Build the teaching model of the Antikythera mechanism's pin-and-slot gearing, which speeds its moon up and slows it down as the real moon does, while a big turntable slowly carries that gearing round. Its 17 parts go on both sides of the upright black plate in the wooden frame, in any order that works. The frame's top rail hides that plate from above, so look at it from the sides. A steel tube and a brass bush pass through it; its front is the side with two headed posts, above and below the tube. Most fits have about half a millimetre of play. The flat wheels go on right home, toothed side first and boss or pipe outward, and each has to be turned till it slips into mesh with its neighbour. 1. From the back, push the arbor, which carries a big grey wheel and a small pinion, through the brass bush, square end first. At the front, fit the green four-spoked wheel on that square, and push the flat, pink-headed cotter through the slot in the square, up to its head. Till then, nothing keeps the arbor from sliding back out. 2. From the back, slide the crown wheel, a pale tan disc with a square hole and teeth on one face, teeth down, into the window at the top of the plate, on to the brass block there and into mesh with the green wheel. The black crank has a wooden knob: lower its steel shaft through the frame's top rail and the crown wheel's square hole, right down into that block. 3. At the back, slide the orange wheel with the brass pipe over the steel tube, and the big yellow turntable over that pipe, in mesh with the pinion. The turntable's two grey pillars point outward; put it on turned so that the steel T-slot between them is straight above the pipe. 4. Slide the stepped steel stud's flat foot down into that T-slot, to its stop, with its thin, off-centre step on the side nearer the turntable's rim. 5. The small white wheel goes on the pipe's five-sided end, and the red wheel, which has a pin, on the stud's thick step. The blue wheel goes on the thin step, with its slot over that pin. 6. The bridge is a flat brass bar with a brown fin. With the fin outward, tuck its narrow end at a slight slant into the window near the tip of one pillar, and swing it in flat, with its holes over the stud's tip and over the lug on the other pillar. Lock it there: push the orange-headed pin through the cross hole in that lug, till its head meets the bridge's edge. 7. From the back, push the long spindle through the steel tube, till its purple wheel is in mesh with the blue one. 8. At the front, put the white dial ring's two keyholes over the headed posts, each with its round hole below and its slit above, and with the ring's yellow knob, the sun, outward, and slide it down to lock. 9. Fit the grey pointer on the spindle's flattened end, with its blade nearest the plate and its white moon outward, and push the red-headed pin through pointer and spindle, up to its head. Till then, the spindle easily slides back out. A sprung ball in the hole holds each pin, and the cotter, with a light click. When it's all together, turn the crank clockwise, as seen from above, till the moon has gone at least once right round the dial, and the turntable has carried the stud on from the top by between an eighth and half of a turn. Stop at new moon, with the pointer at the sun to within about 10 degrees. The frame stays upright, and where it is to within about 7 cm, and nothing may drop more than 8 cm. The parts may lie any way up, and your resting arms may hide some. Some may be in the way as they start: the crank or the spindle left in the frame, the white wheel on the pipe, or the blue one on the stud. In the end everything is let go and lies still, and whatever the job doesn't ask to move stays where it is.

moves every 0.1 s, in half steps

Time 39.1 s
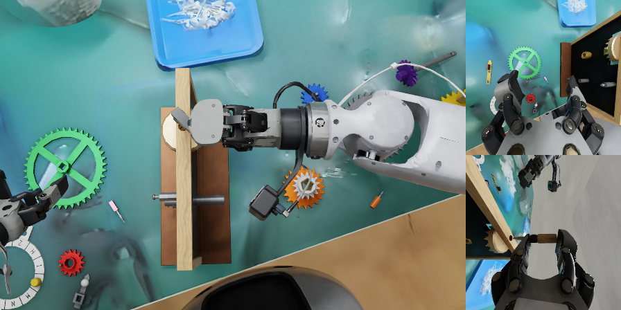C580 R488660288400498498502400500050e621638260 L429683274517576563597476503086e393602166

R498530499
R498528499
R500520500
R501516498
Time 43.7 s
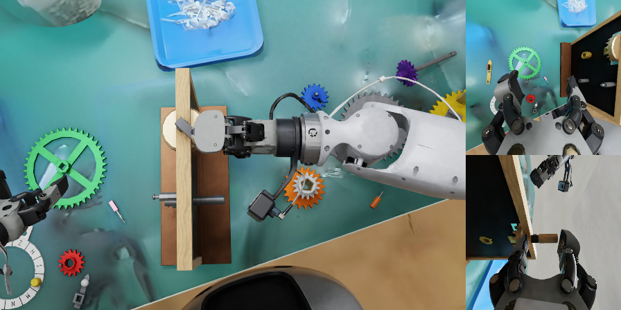C580 R488672288400498498502400499060e618643259 L429683274517576563597476503086e393602166

hold
R527500501
R552500499
R570508508491508494500
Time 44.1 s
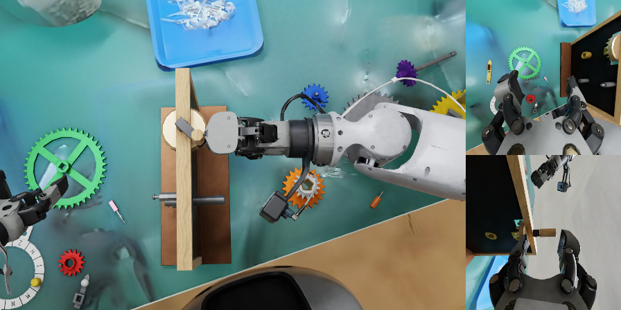C580 R494673288400498498502400500060e622641257 L429683274517576563597476503086e393602166

R576512512482514489500
R558510509484512490500
R551512511482514489500
R552512514474518487500
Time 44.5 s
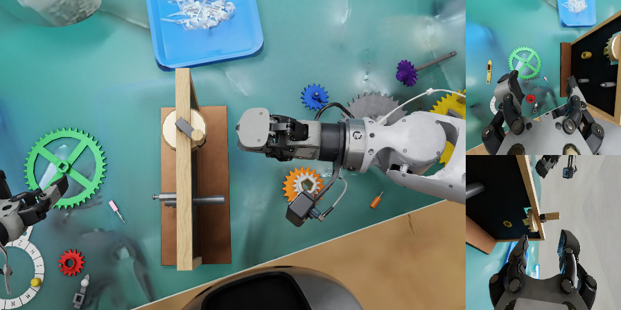C580 R505676290400506508495401514060e630635253 L429683274517576563597476503086e393602166

R559516513472522482472
R557516513472522482472
R553514512473520485482
R552514514473520485500
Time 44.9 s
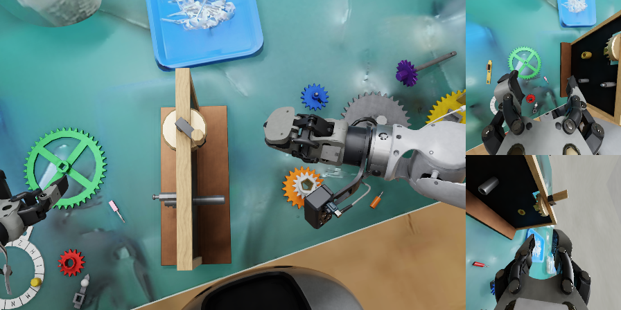C580 R516680292404521520487408536033e637627248 L429683274517576563597476503086e393602166

R552514514474520483500
R554514514474520483500
R554514514473520485500
R552512514473522485500
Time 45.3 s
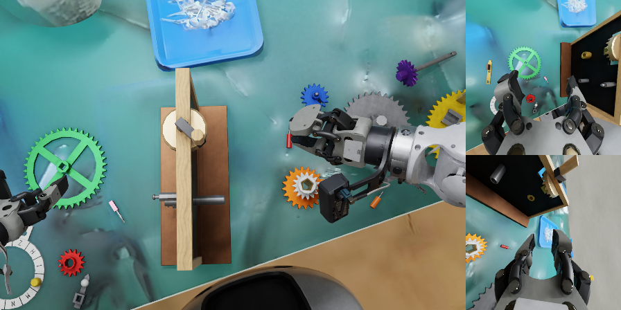C580 R525683294410535526484417554033e642621245 L429683274517576563597476503086e393602166

R552512514474522483500
R550510515473520485500
R551510518473520485500
R551510518474520483500
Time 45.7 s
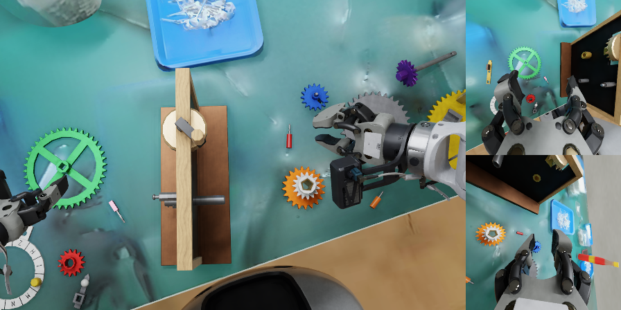C580 R537688297421554530484436575033e645615242 L429683274517576563597476503086e393602166

R552510516475520483500
R549508517475520485500
R550510515473520485500
R551510520475520485500
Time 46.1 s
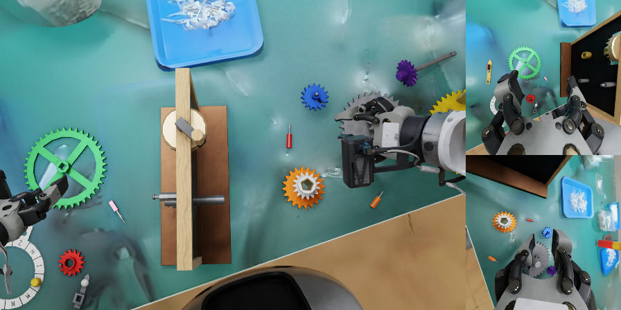C580 R547692299432568527490454588033e646611240 L429683274517576563597476503086e393602166

R553510520475520483500
R553510520475522483500
R549508519475520485500
R549510519473520485500
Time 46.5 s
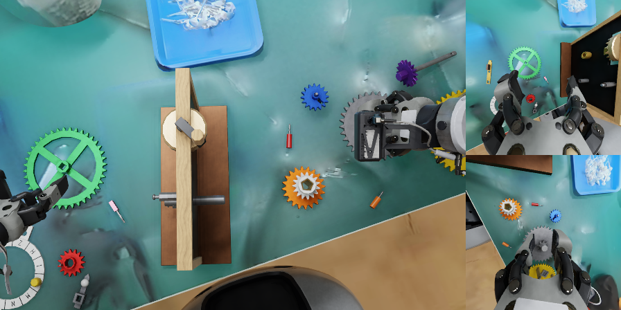C580 R558696301445581521499474597033e646611240 L429683274517576563597476503086e393602166

R548512521473520485500
R546512520475520485500
R527504515488512491500
R519504513489510493500
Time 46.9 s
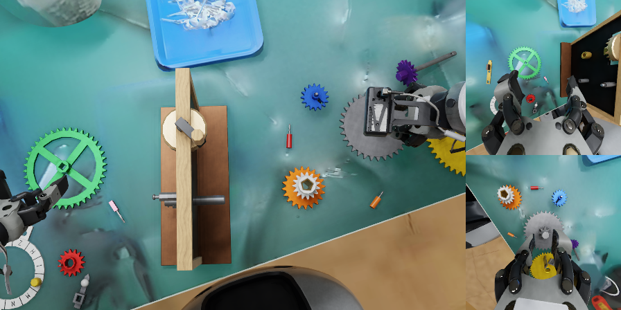C580 R566699303455588514509489599033e645612242 L429683274517576563597476503086e393602166

R524510510484512492500
R526512513486512492500
R513504512493508496500
R504508507497504497500
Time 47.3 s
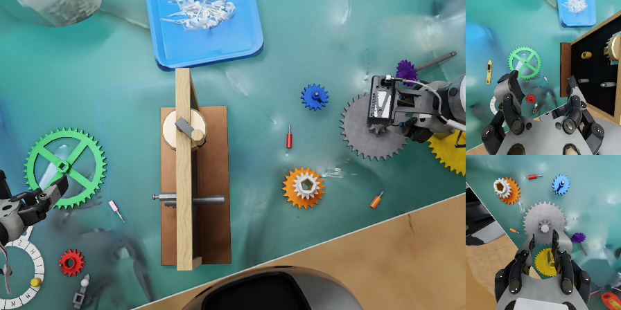C580 R570702304460591509515497599033e643614244 L429683274517576563597476503086e393602166

R498510506
R497512503
R499514502498500499500e496518501
R500514500e496518501
